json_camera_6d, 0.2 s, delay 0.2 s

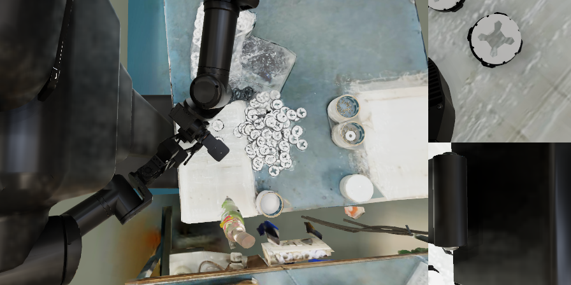R -56 -31 827, 61 -57 55, 71 70 -7, 37. L -59 -32 824, 0 9 100, -71 71 -6, 34. Camera 837, 0 -9 -100
{"right": {"position": [-0.056, -0.031, 0.827], "rotation": [0.351, -0.430, -0.832, 0.707, 0.704, -0.066], "gripper": 0.037}, "left": {"position": [-0.059, -0.032, 0.824], "rotation": [0.708, 0.703, -0.066, -0.706, 0.706, -0.061], "gripper": 0.034}}

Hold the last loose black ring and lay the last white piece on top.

{"right": {"position": [-0.057, -0.031, 0.828], "rotation": [0.351, -0.431, -0.832, 0.707, 0.704, -0.066], "gripper": 0.052}, "left": {"position": [-0.059, -0.032, 0.826], "rotation": [0.709, 0.703, -0.065, -0.706, 0.706, -0.059], "gripper": 0.053}}
